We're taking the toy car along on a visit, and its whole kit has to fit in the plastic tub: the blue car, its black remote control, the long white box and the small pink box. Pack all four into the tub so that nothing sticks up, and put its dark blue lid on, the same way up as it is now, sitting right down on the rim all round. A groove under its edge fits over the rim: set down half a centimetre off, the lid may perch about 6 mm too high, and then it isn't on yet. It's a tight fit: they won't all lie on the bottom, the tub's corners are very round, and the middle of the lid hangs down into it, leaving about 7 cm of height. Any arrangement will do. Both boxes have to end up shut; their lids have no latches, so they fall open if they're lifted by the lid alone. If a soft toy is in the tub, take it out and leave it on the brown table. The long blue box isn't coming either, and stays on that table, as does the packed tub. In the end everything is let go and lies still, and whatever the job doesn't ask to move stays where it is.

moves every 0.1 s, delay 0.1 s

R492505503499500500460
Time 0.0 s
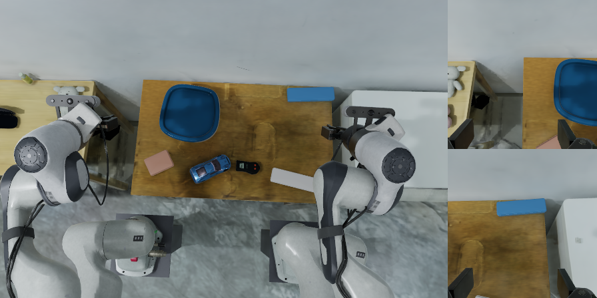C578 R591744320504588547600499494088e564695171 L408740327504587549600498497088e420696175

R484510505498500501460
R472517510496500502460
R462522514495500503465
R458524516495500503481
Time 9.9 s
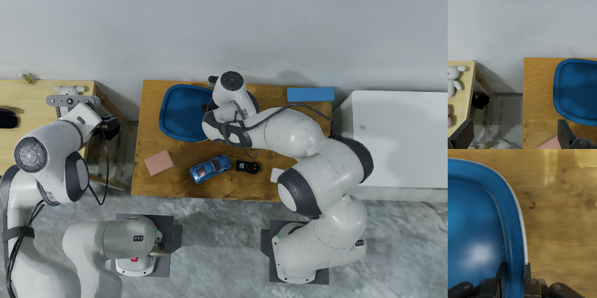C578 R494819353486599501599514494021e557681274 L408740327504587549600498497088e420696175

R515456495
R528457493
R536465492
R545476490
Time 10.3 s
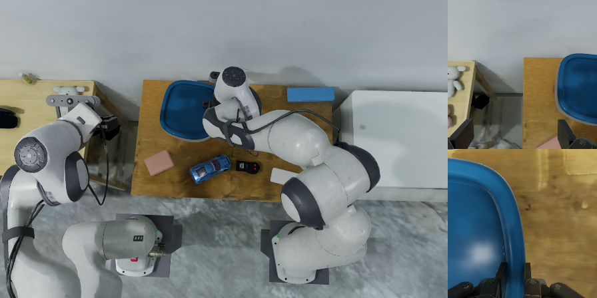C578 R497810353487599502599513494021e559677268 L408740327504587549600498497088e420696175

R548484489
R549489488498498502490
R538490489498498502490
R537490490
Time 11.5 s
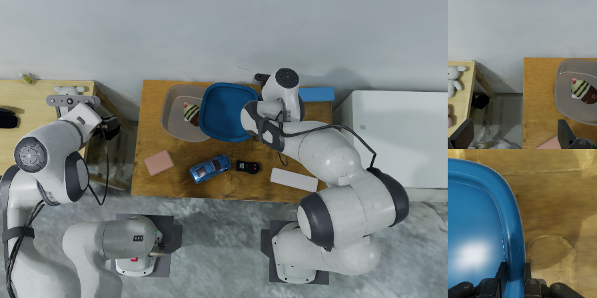C578 R536808350488599501599512493021e567671256 L408740327504587549600498497088e420696175

R536489491500498503490
R541490491500498503490
R533489492500499503490
R533495492500499503490
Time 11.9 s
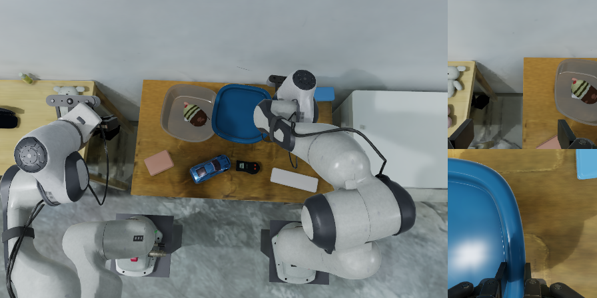C578 R548808348489599501599512494021e569671253 L408740327504587549600498497088e420696175

R533500492500498503490
R537505492500498503490
R529503495500498503490
R519515498501499503490
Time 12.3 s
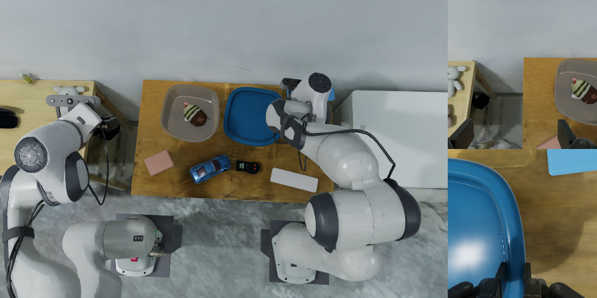C578 R560810346489599500599511494021e571670253 L408740327504587549600498497088e420696175

R508527501501499503490
R502539502501498503490
R499546503500498503490
R498545504500498504490
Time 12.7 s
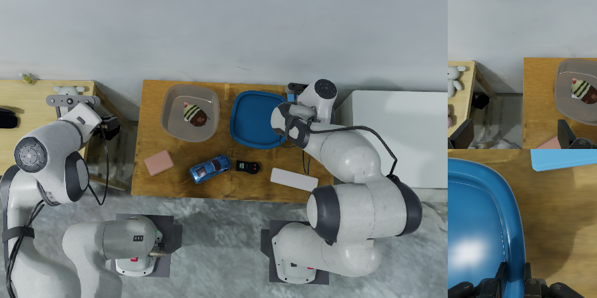C578 R564817345489599501599511494021e572672257 L408740327504587549600498497088e420696175

R497536505500499504490
R497528506500499503490
R497521507500499503490
R497512509500499503490
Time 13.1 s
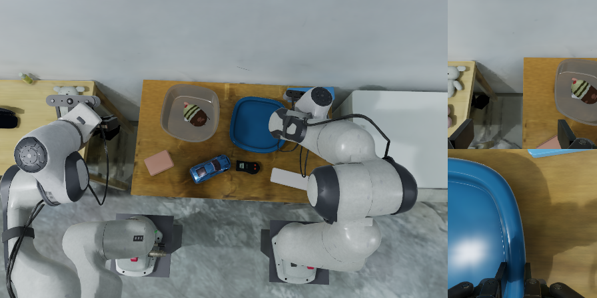C578 R564830343488599500599512494021e573676267 L408740327504587549600498497088e420696175

R496509510501499503490
R496508510501499503490
R496508510501498503490
R496506509500498503490
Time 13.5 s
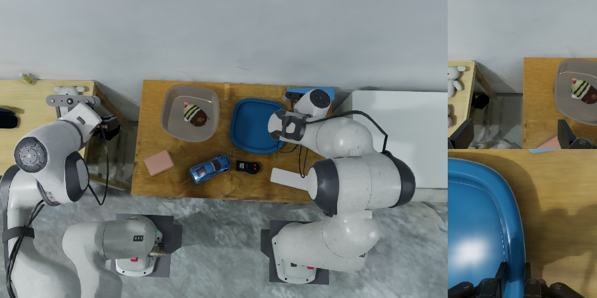C578 R564833343489599500599511494021e574677270 L408740327504587549600498497088e420696175

R496506509500499503490
R496507510500499503490
R496505510501499503490
R496505509501499503490
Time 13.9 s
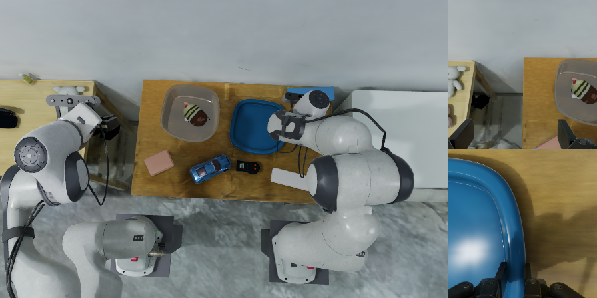C578 R564836343488599500599512494021e574678272 L408740327504587549600498497088e420696175

R496506509501499503490
R496504509500499503490
R496503508500499503490
R496503508
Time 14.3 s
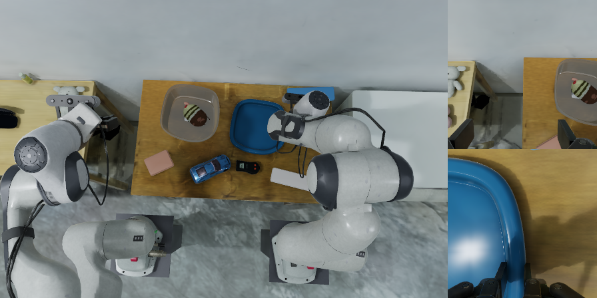C578 R565837344488599501599512494021e574679273 L408740327504587549600498497088e420696175

R496503508
R496503508
R496503507
R496503507500499502515
R497502505500500502515
R498500502500500501515
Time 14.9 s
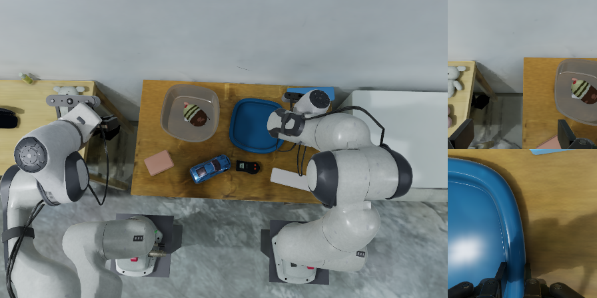C578 R564838345487599501599513495024e574680275 L408740327504587549600498497088e420696175

R499499500500500501510
R500499498
R501499498
R500499498
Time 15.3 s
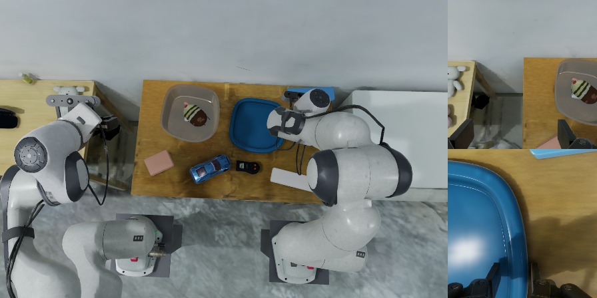C578 R563838346486599501599514495036e575681276 L408740327504587549600498497088e420696175

R500499498
R500499498
R500499498
R500499498
R500499498
R500499498
R500499498
R500499498
R500499498
R500499498
R500499498
R500499498
R500499498
R500499498
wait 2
R501490499
R503480499
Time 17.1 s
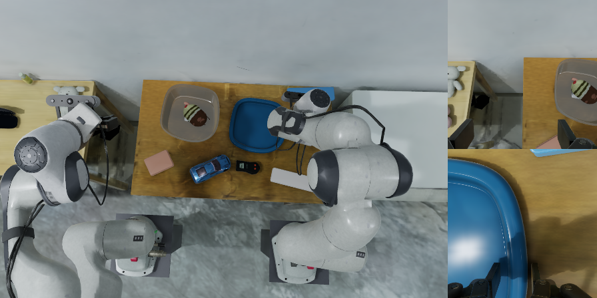C578 R563838346486599500599514495036e575680275 L408740327504587549600498497088e420696175

R503464501501497499540
R504450502501493498540
R490452505502489497540
R477461506502487496538
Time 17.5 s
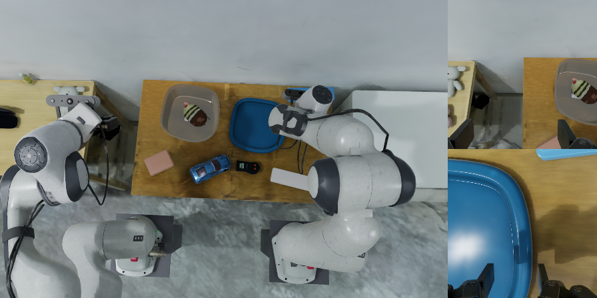C578 R563830345485599499599515498056e574677270 L408740327504587549600498497088e420696175

R467473507502486496525
R459486507502487496512
R456493510502489496500
R456495513501490496500
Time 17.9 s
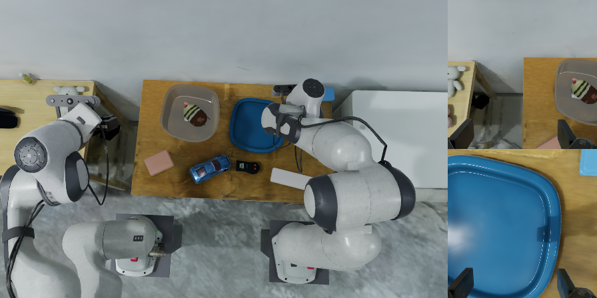C578 R553821345486599499598514512088e571674262 L408740327504587549600498497088e420696175

R467496515501494496500
R466497517501494496500
R464498519501493496500
R457499520501491497500
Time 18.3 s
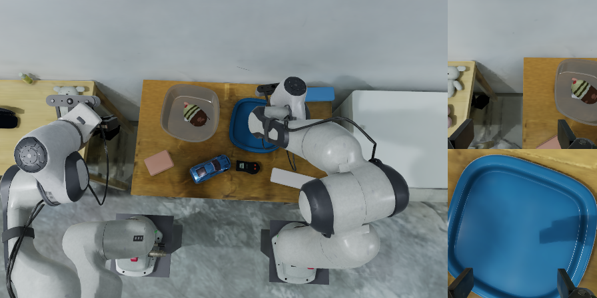C578 R541819346489599498597512522088e568674262 L408740327504587549600498497088e420696175

R464501519501493497500
R462503520501493497500
R461504521501492497500
R455503522501491497500
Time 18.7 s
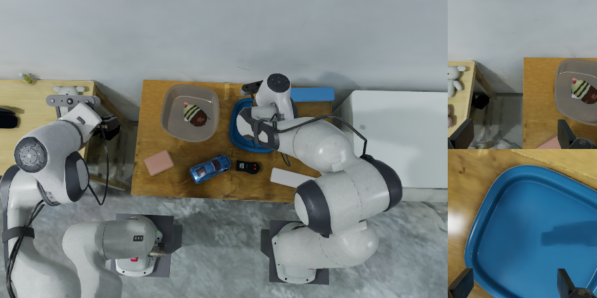C578 R530817347490599498594510531088e565674264 L408740327504587549600498497088e420696175

R462503520501493497500
R460503521501493497500
R459503521502492497500
R454503522502491496500
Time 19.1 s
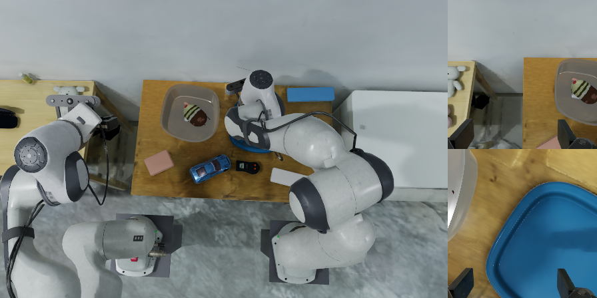C578 R519817349492600497591509541088e562676266 L408740327504587549600498497088e420696175

R462504520502494497500
R459504520501493497500
R458504521501492497500
R454503523502491496500
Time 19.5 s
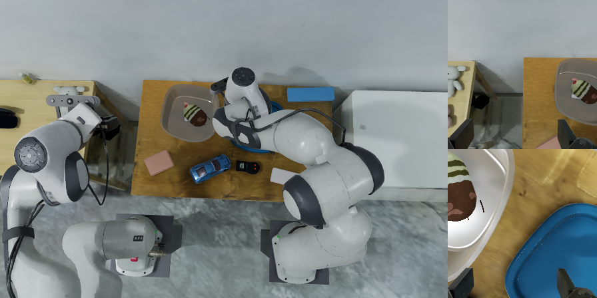C578 R507816350493600497587507550088e559678269 L408740327504587549600498497088e420696175

R461504522502494497500
R459505522502494497500
R457505522502493497500
R453505523502492496500
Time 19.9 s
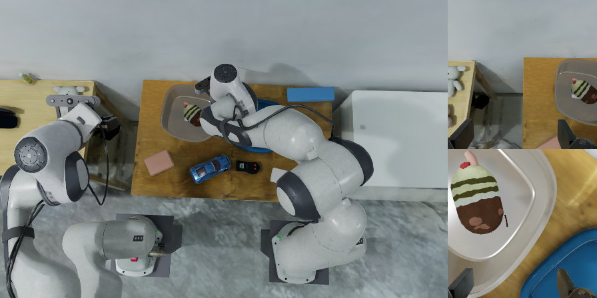C578 R496814352495600497581506558088e556681273 L408740327504587549600498497088e420696175

R460505521502494497500
R462506521502494497500
R467507521502495497500
R470507521502496497500
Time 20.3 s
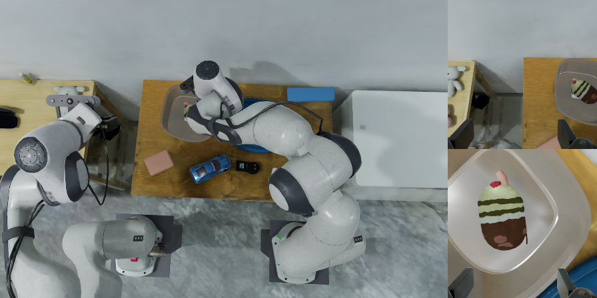C578 R484813353497600497576505565088e552684276 L408740327504587549600498497088e420696175

R473507520503496497500
R476507519503497497500
R481507517503498498500
R484507516502499498500
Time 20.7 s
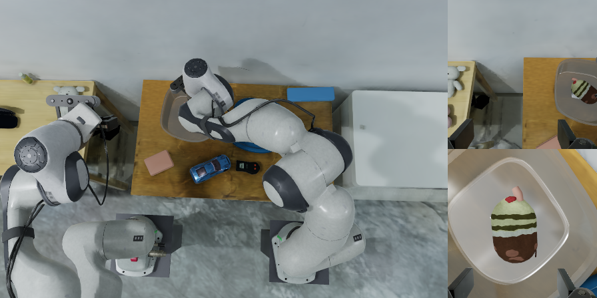C578 R477813355498600497572504569088e549687279 L408740327504587549600498497088e420696175

R487507516502499498500
R487507516502499497500
R486508517503499497500
R485508516503498498500
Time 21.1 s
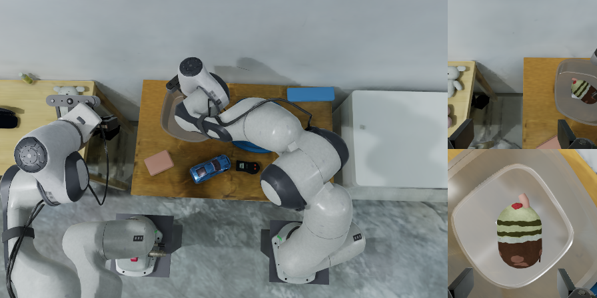C578 R475812355498600497571503571088e548688280 L408740327504587549600498497088e420696175

R488508516503499498500
R492509515502500498500
R495508515502500498500
R496508515502501498500
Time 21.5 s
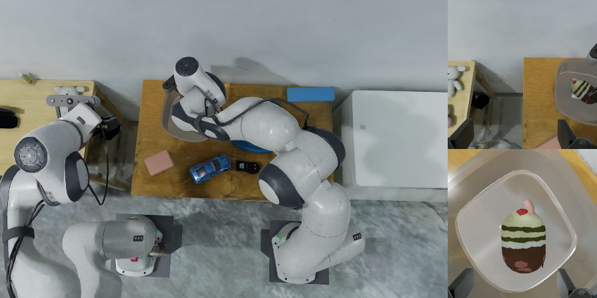C578 R472812356498600497570503572088e546689281 L408740327504587549600498497088e420696175

R496508514502500498500
R496508514503500498500
R496508512
R496507508
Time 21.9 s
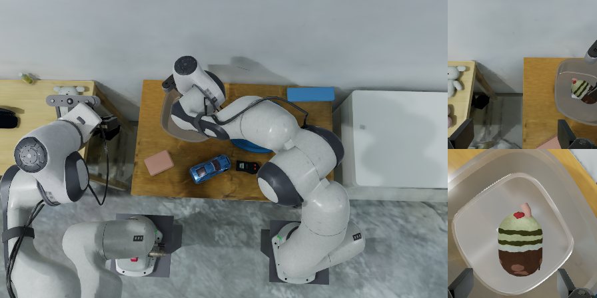C578 R472813358499600498569502573088e546690282 L408740327504587549600498497088e420696175

R498504505
R499501502
R501498501
R502497500
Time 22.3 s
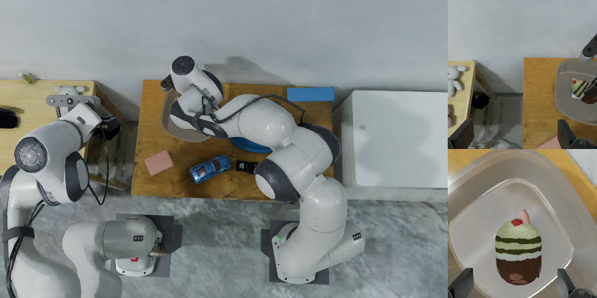C578 R471815359500600499570501572088e545692284 L408740327504587549600498497088e420696175

R503497500
R503498499
R503498499
R502497498
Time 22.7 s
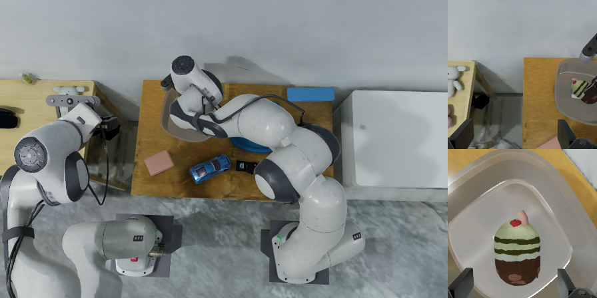C578 R471815360500600499570500572088e545692283 L408740327504587549600498497088e420696175

R502497498
R501498498
R502499497
R502500497
R502501497
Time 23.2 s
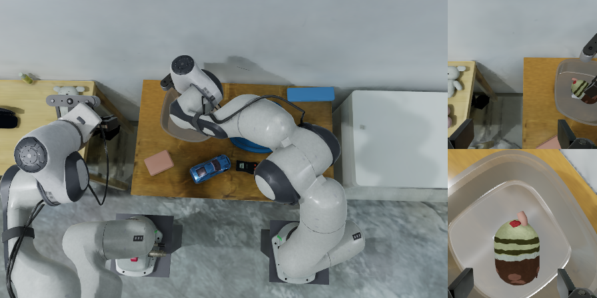C578 R471814360500600500570500572088e545692283 L408740327504587549600498497088e420696175

R502501498
hold
hold
hold
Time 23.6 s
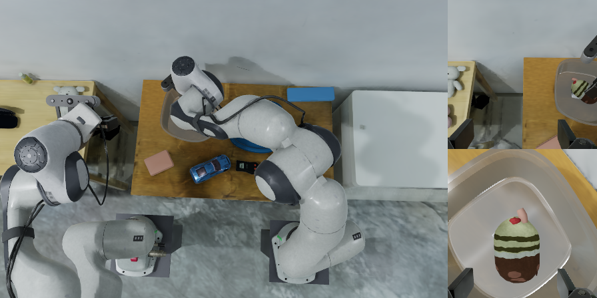C578 R471815359500600500570500572088e545692283 L408740327504587549600498497088e420696175

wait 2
R499509499
R500518498499499500500
R500530496499498500500
R499539496500497500500
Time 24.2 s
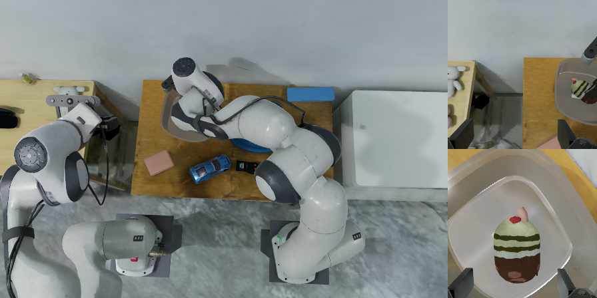C578 R472816359500600500570500572088e545692283 L408740327504587549600498497088e420696175

R498535498500497500500
R497533500
R496529502
R496527503
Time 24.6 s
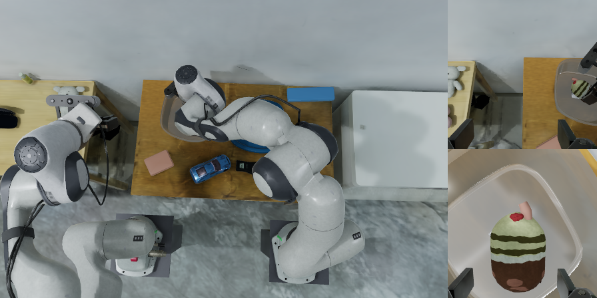C578 R473825357500600500568500573088e544694285 L408740327504587549600498497088e420696175

R496525503
R496523503
R496520504
R496518504
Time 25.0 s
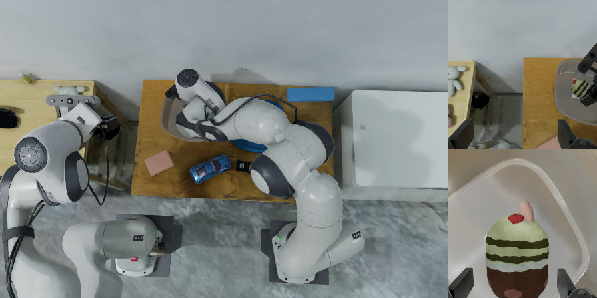C578 R473830357500600500568500574088e543697287 L408740327504587549600498497088e420696175

R495517504
R495514505
R495513505
R495512505
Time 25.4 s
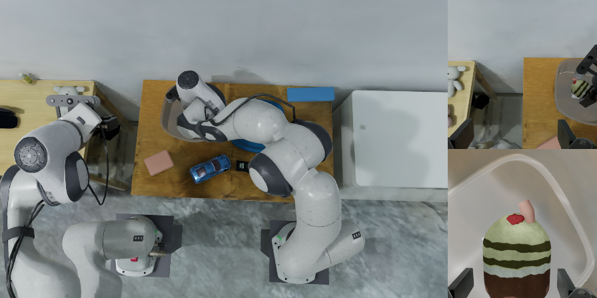C578 R473833356500600500568500574088e542698288 L408740327504587549600498497088e420696175

R495511505
R495511505
R495510505
R495509505
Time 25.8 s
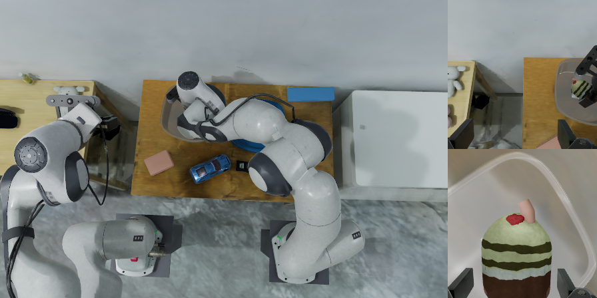C578 R473834356500600500568500574088e542699288 L408740327504587549600498497088e420696175

R495509505
R495508505
R494508505500500500490
R495506505500500500490
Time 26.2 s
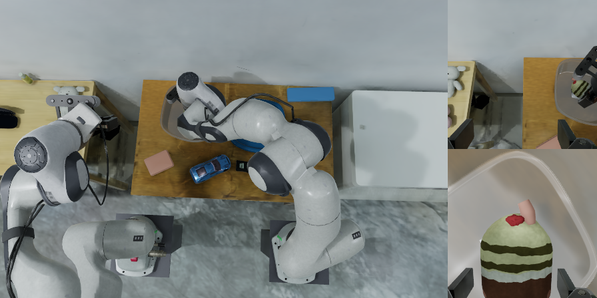C578 R473835356500600500568500574088e542699289 L408740327504587549600498497088e420696175

R496504504500500500485
R499501503500500500495
R500499501500500500492
R501498499
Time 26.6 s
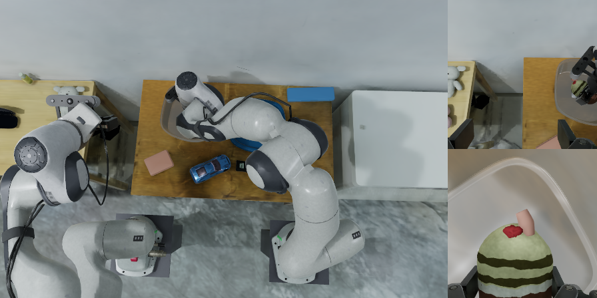C578 R471837358500600500568500574073e541701290 L408740327504587549600498497088e420696175

R502498498500500500491
R502499498499500500494
R502499498499500500460
R502499498499500500460
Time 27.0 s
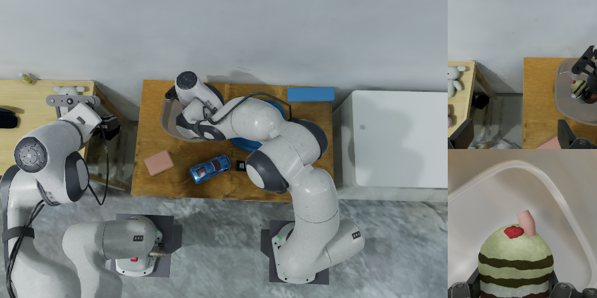C578 R471837358500600500568500574065e541702290 L408740327504587549600498497088e420696175

R502499497499500500460
R502499497499500500460
R502499497
R502499497
R502499497
R502499498
R502499498
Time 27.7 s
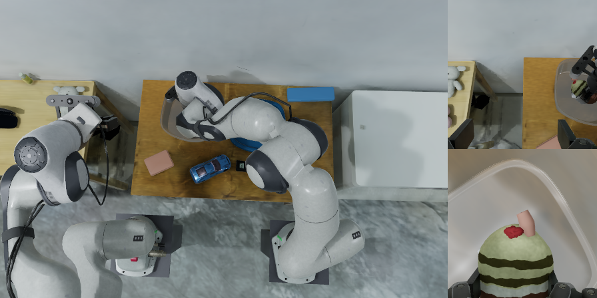C578 R471837358500600500568500574065e541702290 L408740327504587549600498497088e420696175

R501499498
R500499498
R500500498
R499500498
R499499498
R499499498
R499499498
hold
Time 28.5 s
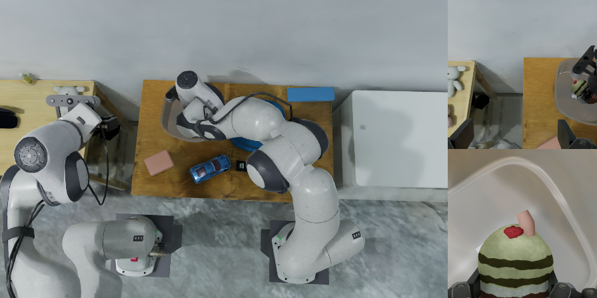C578 R472837358500600499568500573065e541701290 L408740327504587549600498497088e420696175

hold
hold
hold
hold
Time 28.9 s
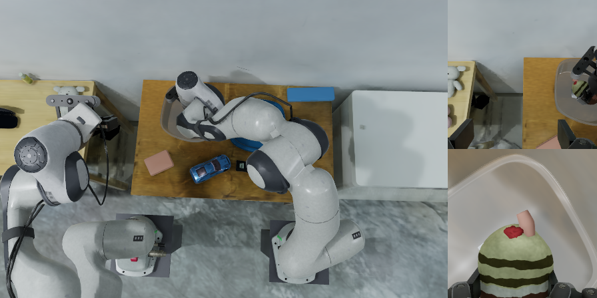C578 R472837357500600499568501573065e541701290 L408740327504587549600498497088e420696175

hold
R499490502
R499480502
R500462501
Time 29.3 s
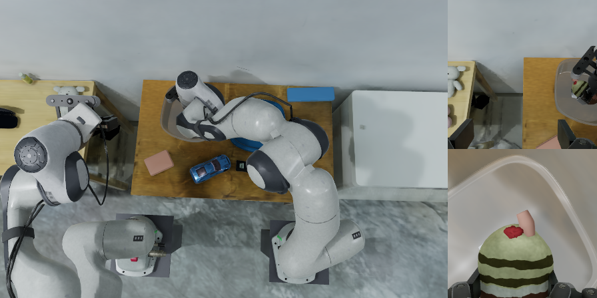C578 R471836357500600499568501574065e541700289 L408740327504587549600498497088e420696175

R501447500
R503436499
R504431498
R512435497
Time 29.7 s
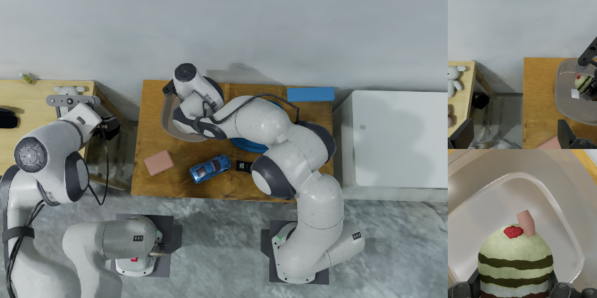C578 R470822358499600499568501574065e544694285 L408740327504587549600498497088e420696175

R521442496
R534466496
R544486496
R550502496
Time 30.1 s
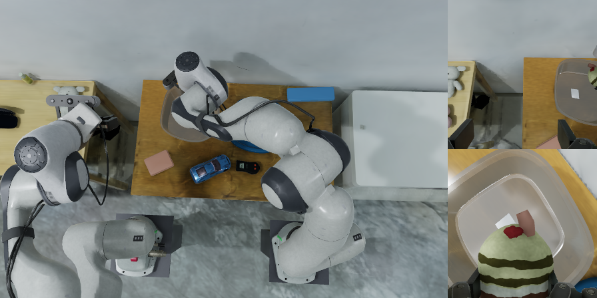C578 R476805358499600499567501574065e549686278 L408740327504587549600498497088e420696175

R540507497
R538508499
R538506499
R542505499
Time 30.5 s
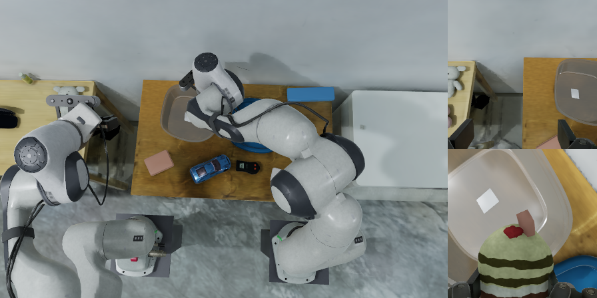C578 R489807356500600498567502574064e554682274 L408740327504587549600498497088e420696175

R535503500
R538502501
R539502501
R544503501
